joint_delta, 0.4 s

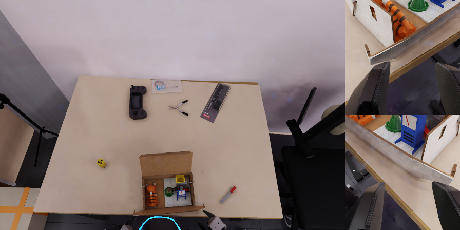R joints 10 -104 65 -22 41 -58 -4, 140 -163 64, 58 70 -43, 77 -64 -1, 44. L joints 64 27 1 -51 -8 -7 -25, 102 108 63, 74 -51 -43, -57 -82 0, 43. Camera 67 -23 1098, 48 1 -87, 5 -100 2

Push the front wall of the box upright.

R497499497499502501499501 L500499501498500499500502
